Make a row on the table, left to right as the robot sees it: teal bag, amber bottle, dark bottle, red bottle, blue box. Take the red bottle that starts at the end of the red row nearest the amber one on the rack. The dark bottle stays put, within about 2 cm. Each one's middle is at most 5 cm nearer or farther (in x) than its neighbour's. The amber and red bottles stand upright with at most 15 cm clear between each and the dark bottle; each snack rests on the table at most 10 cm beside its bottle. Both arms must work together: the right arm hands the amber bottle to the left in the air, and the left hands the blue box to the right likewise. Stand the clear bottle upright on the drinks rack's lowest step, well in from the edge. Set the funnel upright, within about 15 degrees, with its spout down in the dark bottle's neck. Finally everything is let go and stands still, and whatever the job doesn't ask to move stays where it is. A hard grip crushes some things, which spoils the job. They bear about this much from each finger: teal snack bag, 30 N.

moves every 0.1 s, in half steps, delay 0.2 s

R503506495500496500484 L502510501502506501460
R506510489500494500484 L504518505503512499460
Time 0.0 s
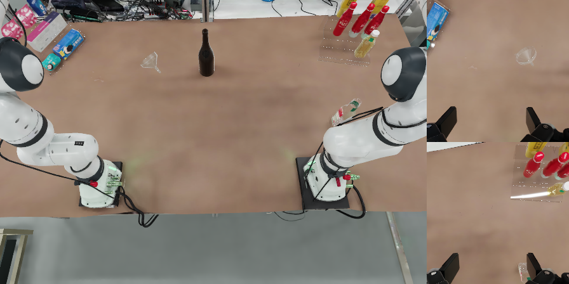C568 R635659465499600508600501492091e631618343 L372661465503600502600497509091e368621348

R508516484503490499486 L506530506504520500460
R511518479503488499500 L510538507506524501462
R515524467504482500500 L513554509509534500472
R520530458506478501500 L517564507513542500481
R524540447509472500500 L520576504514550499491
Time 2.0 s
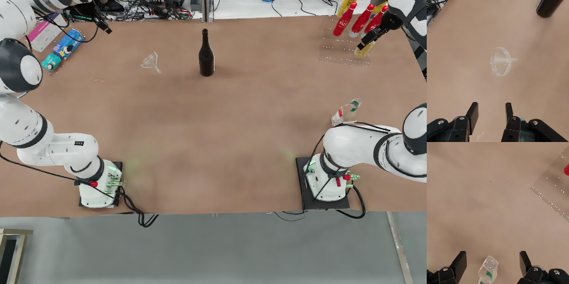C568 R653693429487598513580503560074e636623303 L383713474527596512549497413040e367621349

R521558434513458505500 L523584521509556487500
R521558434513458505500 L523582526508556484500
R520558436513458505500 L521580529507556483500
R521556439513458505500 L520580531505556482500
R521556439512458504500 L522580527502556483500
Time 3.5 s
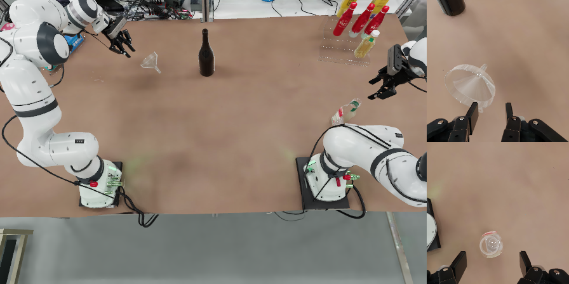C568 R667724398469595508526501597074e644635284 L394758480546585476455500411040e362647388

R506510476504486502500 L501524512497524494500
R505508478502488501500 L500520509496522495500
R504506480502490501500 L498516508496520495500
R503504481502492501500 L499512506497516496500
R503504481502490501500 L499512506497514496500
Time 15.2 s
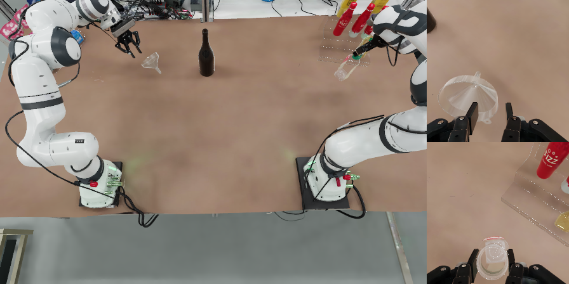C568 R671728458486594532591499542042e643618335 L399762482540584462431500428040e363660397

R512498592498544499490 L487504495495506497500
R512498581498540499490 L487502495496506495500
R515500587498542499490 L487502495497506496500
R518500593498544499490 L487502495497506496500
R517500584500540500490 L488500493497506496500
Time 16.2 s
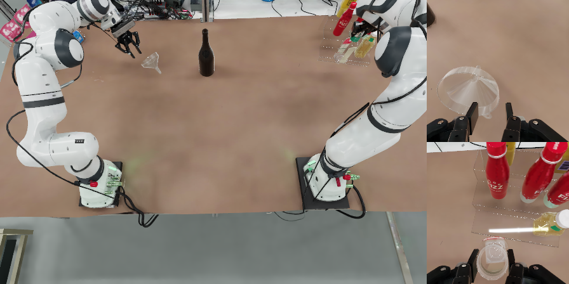C568 R676730485501594534600500498042e633623361 L398765484540583462431500428040e363665399

R508494545500522500490 L489496490497506496500
R507494538500520500490 L489494490497506496500
R504492531500518500490 L489494490497506496500
R503492529500516500490 L491496491497506496500
R501490523500514500490 L494498494
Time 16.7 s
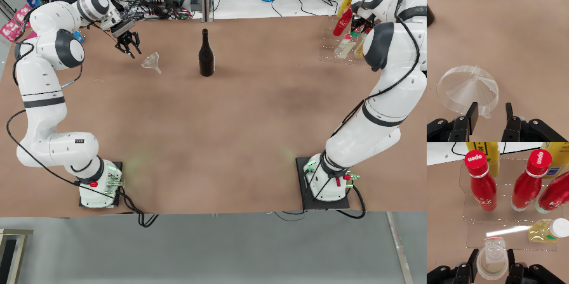C568 R678731493505594534599499486042e630626369 L397765484540583461430500429040e362665399

R502490522499514502490 L496500498
R502490522499514502490
R502490517499512502490
R501490512499508502490
R499488506499506502490
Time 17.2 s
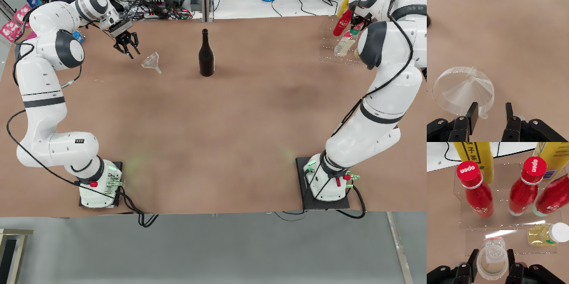C568 R679731497507594534598499481042e629628372 L396765483540582459429500430040e362666400

R499488502499506502490
R498486499
R498486499
R498488499
R497492496
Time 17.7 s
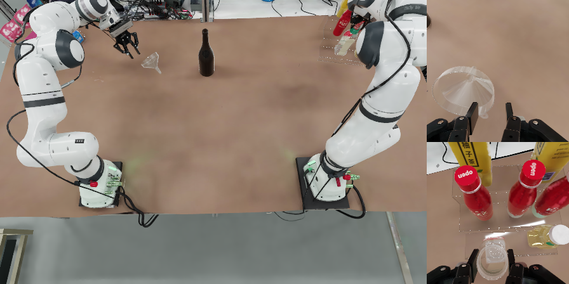C568 R679731498508594534598500478042e628629373 L396765484540582459429500430040e362666400

R497496496
R498498495
R500500496
R500500496
R502500496
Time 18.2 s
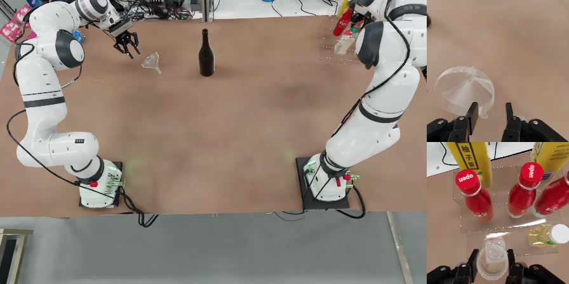C568 R679730498508594533597500477042e628629373 L396765484540582459429500430040e362666400

hold
hold
hold
hold
R499504502 L504506497
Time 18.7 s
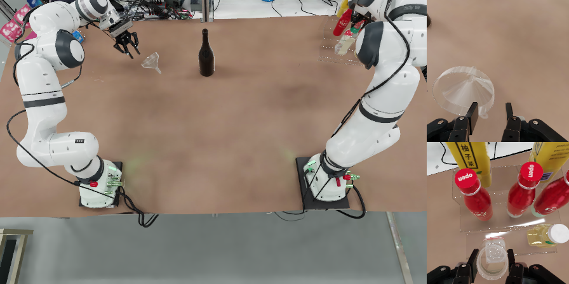C568 R679730498508594533597500478042e628629374 L396765483540582459429500430040e362666400

R501508507 L507512495
R502516517500498500490 L515530488
R502524526 L522544480
R503524529 L520540483
R504528531500496500490 L522544484
R506528532 L518540487
R506526532 L517538489
R506522528 L512530490
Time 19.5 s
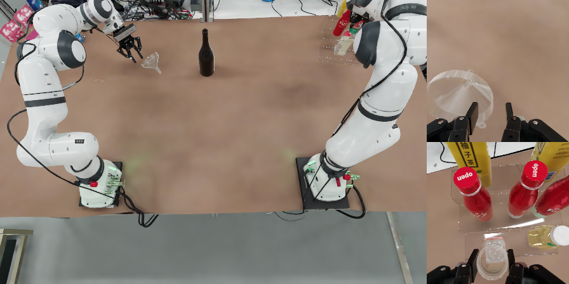C568 R679733499509594532598498478042e628630376 L399771480540581457428499431040e363667400

R506520523 L511526492
R503520520 L510524494
R503520520503496504490 L510522494
R501520519503496504490 L510522494
R504520518 L510522494
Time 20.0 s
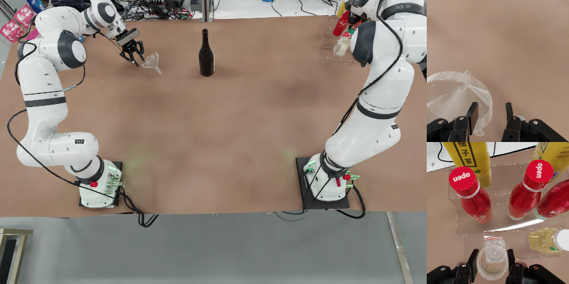C568 R679736501509595532598498478042e627632379 L401776478539581457428498430040e364667400

R504522518 L512522495
R502520517 L509518496
R502516517 L508514497
R504512518 L506510501
R504510518 L504508502
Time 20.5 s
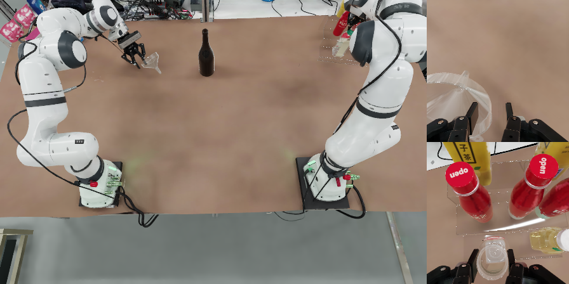C568 R679738501508595531598499478042e627633380 L402778477539581457428498431040e364667400

R504508518 L504506502
R506508514 L504506502
R505506512 L503504499
R503504508 L502500496503500499460
R502500505 L499494497502500501460
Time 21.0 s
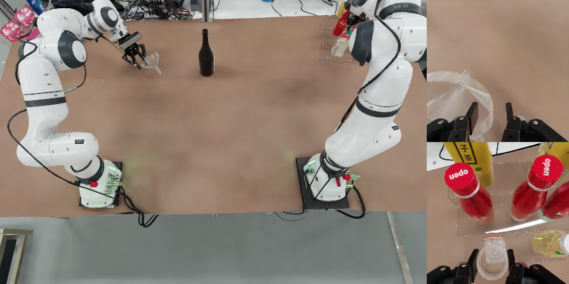C568 R680739502506595532598500480042e628634381 L403779477540582459429500430040e364667400

L499492497500502500462
L499492497500500500472
L498496499500500500482
L499498497500500500492
L498506495
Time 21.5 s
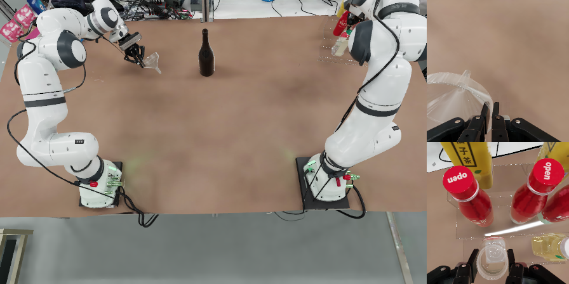C568 R680739503507594533598500480042e628634382 L403778477540582460429501430005e364666400

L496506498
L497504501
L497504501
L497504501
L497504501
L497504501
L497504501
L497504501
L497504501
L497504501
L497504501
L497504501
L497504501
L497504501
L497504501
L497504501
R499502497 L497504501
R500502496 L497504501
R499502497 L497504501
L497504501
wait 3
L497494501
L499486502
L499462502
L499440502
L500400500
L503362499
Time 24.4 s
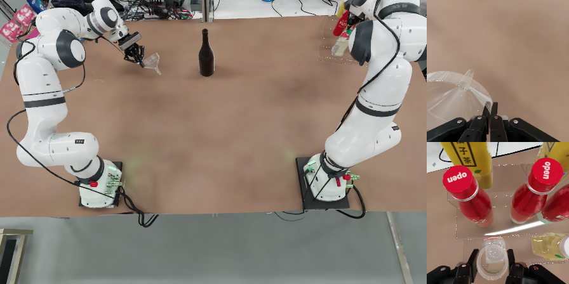C568 R680739503507594533598500480042e628634381 L402778477539583460428501431004e364663398

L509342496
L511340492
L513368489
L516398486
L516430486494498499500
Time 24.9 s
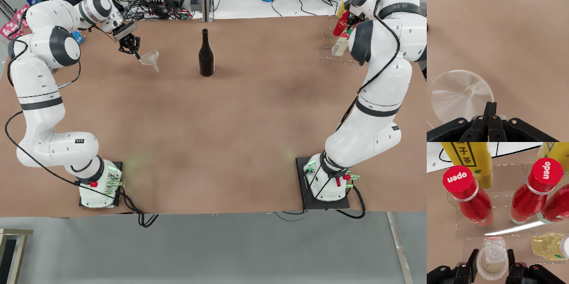C568 R680739503507594533598500480042e628634381 L401760479539583461428501431000e363658396

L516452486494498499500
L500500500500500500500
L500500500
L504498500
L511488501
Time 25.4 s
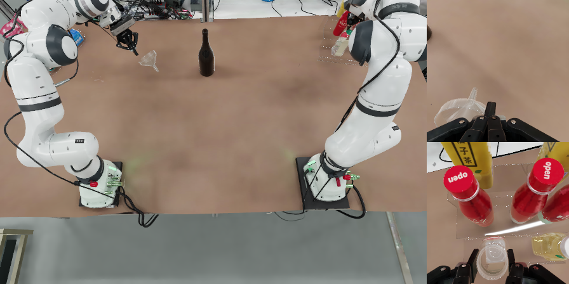C568 R680739503507594533598500480042e628634381 L399758478537584460428499431000e363656394

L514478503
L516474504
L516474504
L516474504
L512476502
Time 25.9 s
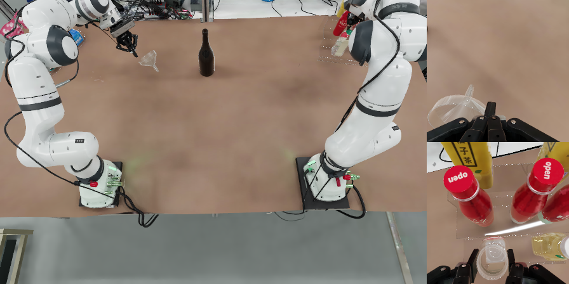C568 R680739503507594533598500480042e628634381 L399759478537584460428499431000e363656395

L509482500
L508488497
L505496496
L504502493
L501504494
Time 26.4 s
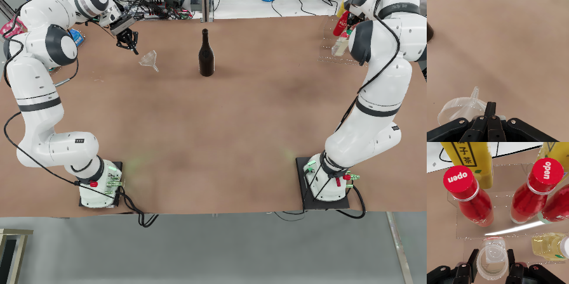C568 R680739503507594533598500480042e628634381 L401756479538584462428501431000e363655394

L499504493
L498504495
L498502495
hold
hold
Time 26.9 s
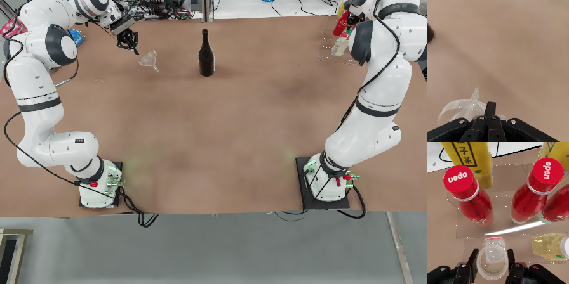C568 R680739503507594533598500480042e628634381 L401756479539584461428501431000e363655394

hold
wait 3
L496504503497500501540
L494508508496500503540
L484522521494498503538
L480532533493496505528
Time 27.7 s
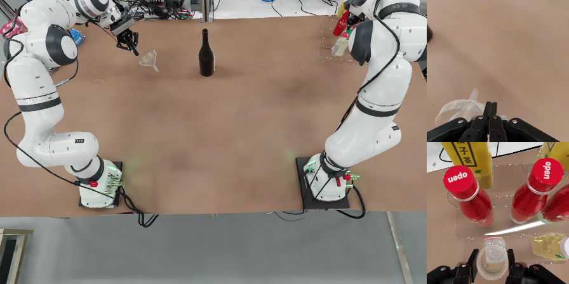C568 R680739503507594533598500480042e628634381 L400757478538583460428500431016e363657395

L480536537493496505519
L481540540492494507510
L484540539492494507500
L484536539493496510500
L485532537493496510500
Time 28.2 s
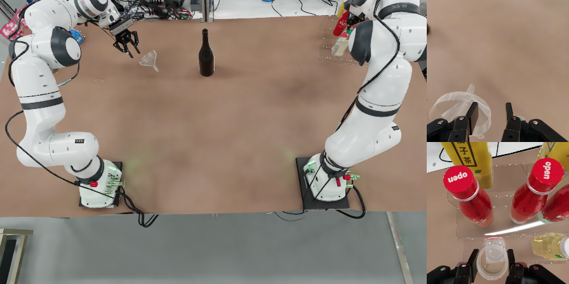C568 R680739503507594533598500480042e628634381 L397760480539582458429497430040e363662398

L484530535494496511500
L486526531495496509500
L483526527495496509500
L482526526495496509500
L482526525497496510500
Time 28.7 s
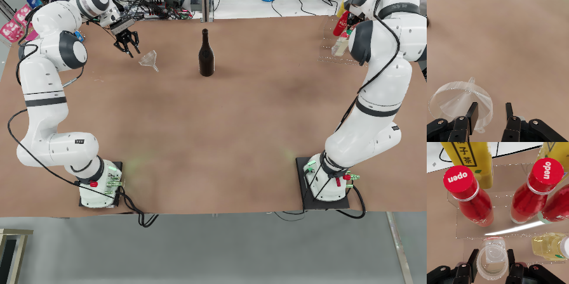C568 R680739503507594533598500480042e628634381 L396763483538581455429494430040e363669401

L486522522498496508500
L488520519498496508500
L490516515498496508500
L488514514498496508500
L489514512498496508500
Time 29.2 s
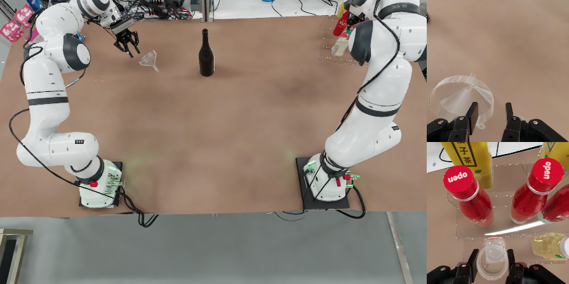C568 R680739503507594533598500480042e628634381 L396764485537581455429493430040e363674403

L489514512499496506500
L492512511
L494506511
L499500506
L502496505
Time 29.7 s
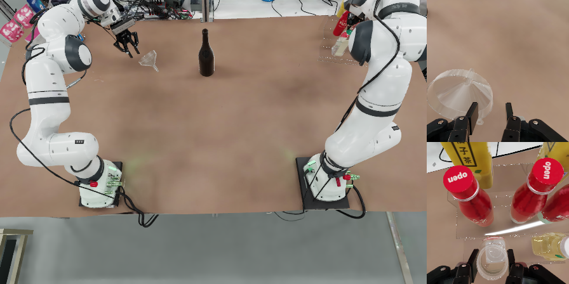C568 R680739503507594533598500480042e628634381 L394767486535582455431490429040e364676403

L504494502
L501496498
hold
hold
hold
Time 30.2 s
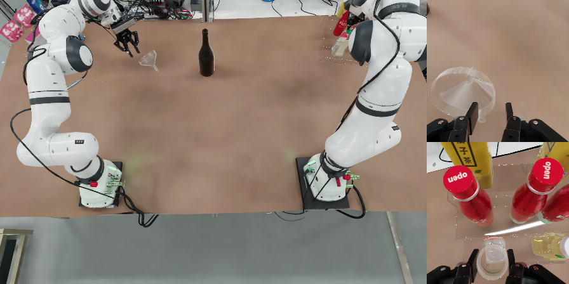C568 R680739503507594533598500480042e628634381 L394766487535582455431491428040e364677404

hold
hold
hold
L500500496
hold
hold
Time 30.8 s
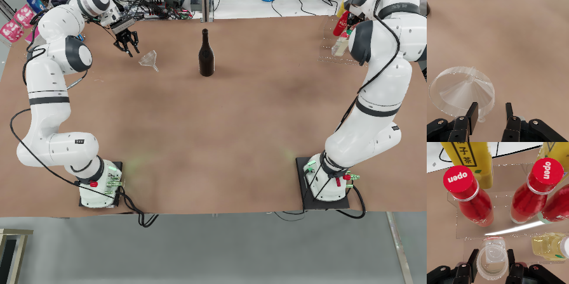C568 R680739503507594533598500480042e628634381 L394766487536582455431491428040e363677404

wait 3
L502504496
L506512492498502499500
L513528484
L519538481499502497500
L516536486
L515534488
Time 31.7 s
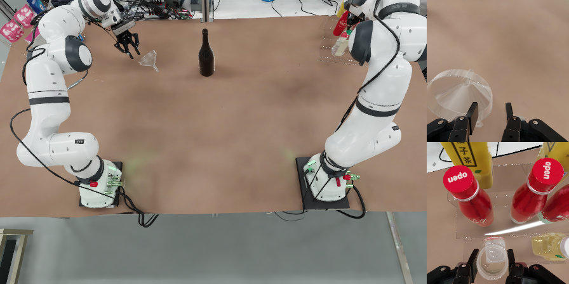C568 R680739503507594533598500480042e628634381 L395769484536580453431489429040e363677404

L514528491504500497500
L510520494
L509518496
L508516497
L510516498
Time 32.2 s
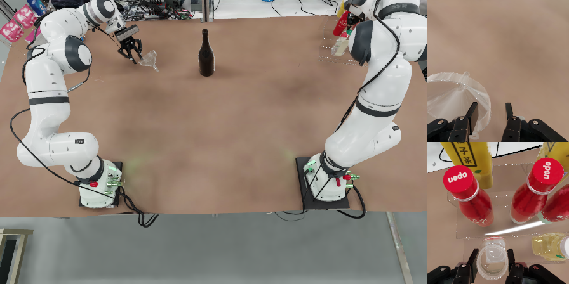C568 R680739503507594533598500480042e628634381 L398774481536580452430489429040e364676403

L509512500
L509512500
L509514500
L508512502
L507508504
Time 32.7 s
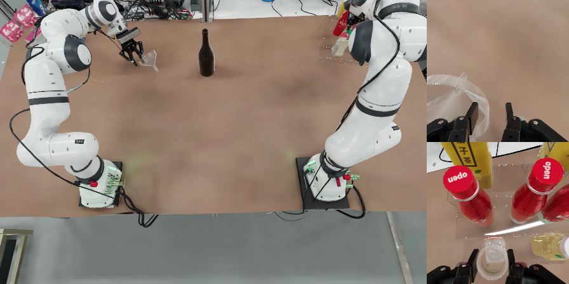C568 R680739503507594533598500480042e628634381 L399777479536580452430489429040e364675403

L505504507
L504502509
L504502509
L503502511
L503502506
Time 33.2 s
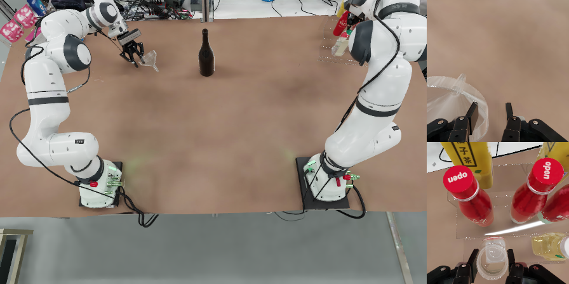C568 R680739503507594533598500480042e628634381 L399777479536580452430489429040e364674403

L503500504502500496460
L504500502501500498460
L501500503501500498462
L499500502500498500473
L499500502500500500482
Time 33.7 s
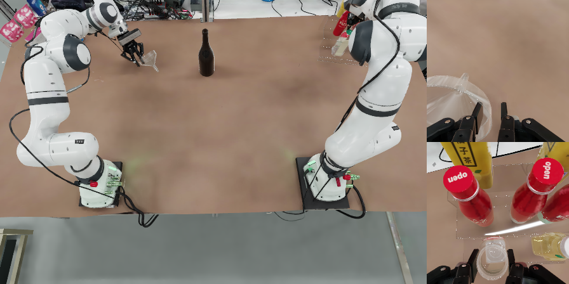C568 R680739503507594533598500480042e628634381 L400778480537580453430491429018e364674403

L498500499500500500492
L498502499500500500495
L498502499500500500495
hold
hold
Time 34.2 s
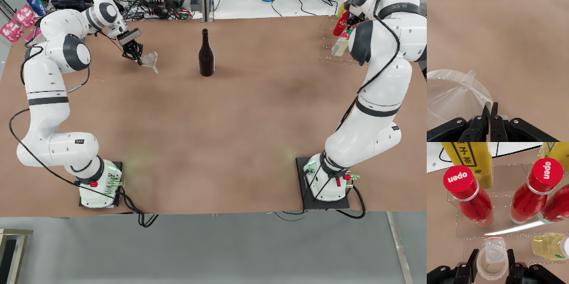C568 R680739503507594533598500480042e628634381 L400777480537580454430492429005e364674403

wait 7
L498498499
L498496499
L498492499
L500490500
L500486500
L502484501
L504484500
L506486501
L506488501
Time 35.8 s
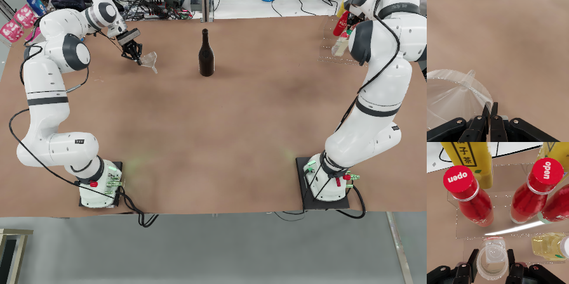C568 R680739503507594533598500480042e628634381 L399777480537581454430491429005e364673402

L506490501
L506490501
L506490501
L505492498
L505494498
L504496497
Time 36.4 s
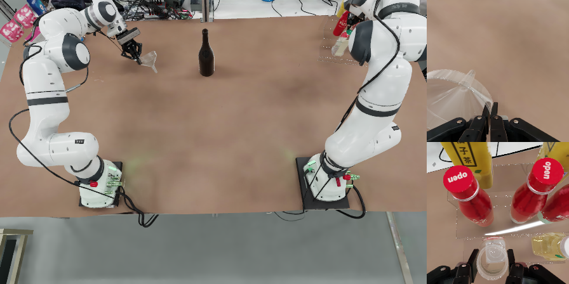C568 R680739503507594533598500480042e628634381 L399776480537581454430492429005e364673402

L502498496
hold
hold
hold
hold
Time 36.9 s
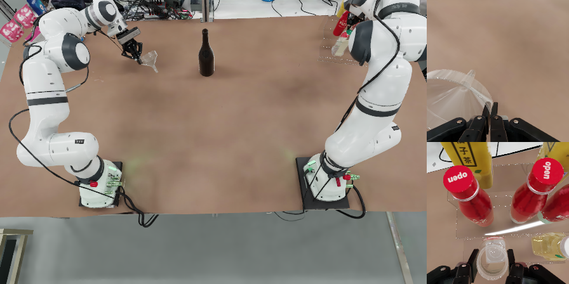C568 R680739503507594533598500480042e628634381 L400775480537581454430492429005e364672402

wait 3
L499494502
L499488502
L501476503
L501466503
L501458503
L501454503
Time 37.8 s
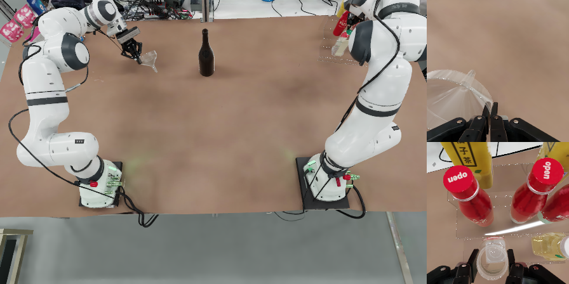C568 R680739503507594533598500480042e628634381 L400773479537580453430491429005e363671402

L499452502
L499454502
L500454500
L500454500
L502454501
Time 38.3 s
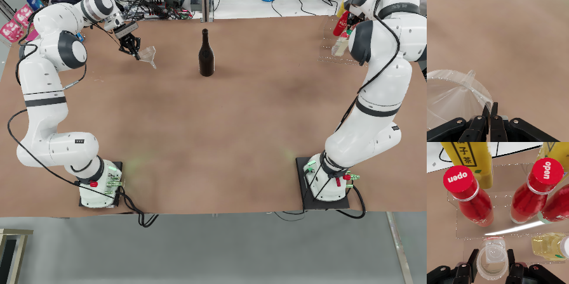C568 R680739503507594533598500480042e628634381 L400765480537580453430491429005e363668400

L502454501
L502460501
L501466503
L501478503
L501488503
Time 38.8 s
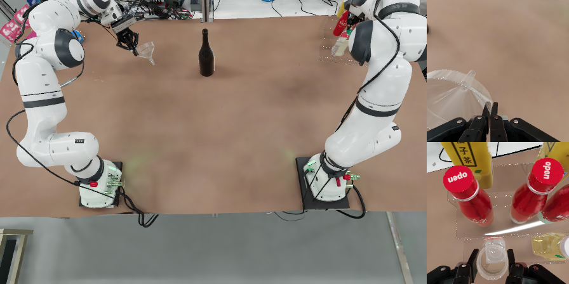C568 R680739503507594533598500480042e628634381 L399756479537580453430491429005e363664399

L503496504
L503498504
L503500504
L503500504
L503500504
L503500504
L503500504
L503500504
L503500504
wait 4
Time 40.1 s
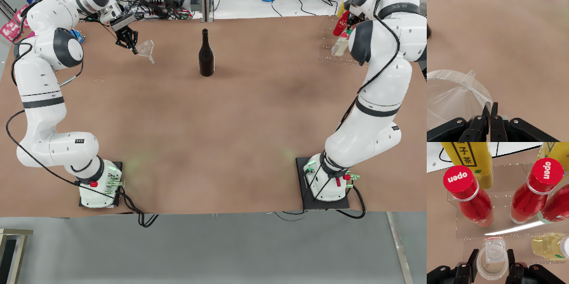C568 R680739503507594533598500480042e628634381 L400755480537580454430491429005e363663398

hold
L506494501501500503496
L511486501503500504496
L525464500508502506496
L536444496514504512496
L544426494518506517496
L549416489523506521496
L549416485525506525496
L543418482527508526496
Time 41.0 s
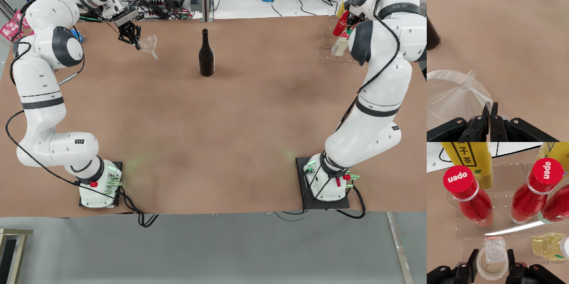C568 R680739503507594533598500480042e628634381 L408745481535583458430494429005e366658395

L540422480527508526496
L537424481528508524496
L536426483528506524496
L535426485529506522496
L537426486529508522496
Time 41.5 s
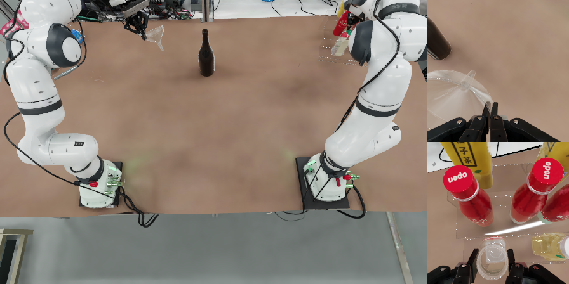C568 R680739503507594533598500480042e628634381 L421726479524592470427496431005e373645386

L536424487531508523496
L538424488532508521496
L539424491532508521496
L540424492530508520496
L542424493531508519496
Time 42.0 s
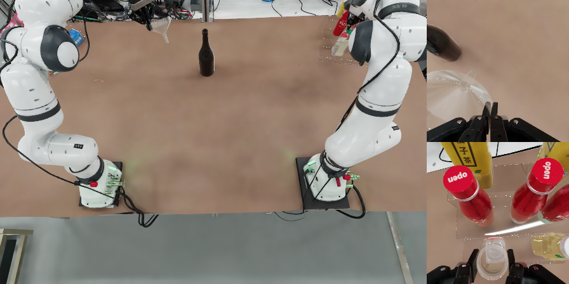C568 R680739503507594533598500480042e628634381 L430711478515597482425499434005e378638378

L546426495531508519496
L548426498534510518496
L555428499534510518496
L560428502535510519496
L569434502535510519496
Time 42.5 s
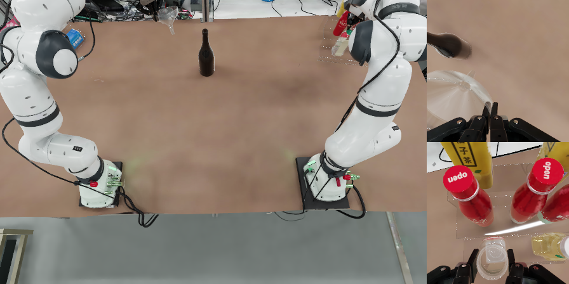C568 R680739503507594533598500480042e628634381 L441696476506600497422503437005e382633371

L575440503536512517496
L581454505535512516496
L586466505535512514496
L562478508527510512496
L563492509527510510496
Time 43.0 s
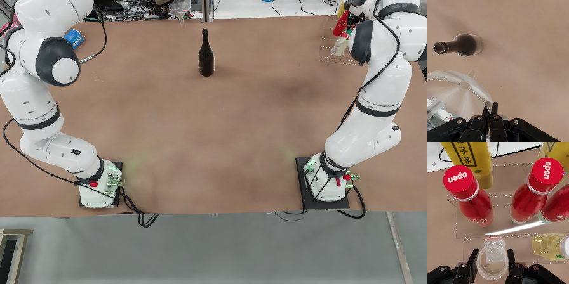C568 R680739503507594533598500480042e628634381 L456686474497599516418506443005e387631367

L560502511525510509496
L558508515523510508496
L555514511520508509496
L549514510519508508496
L545512510517508507496
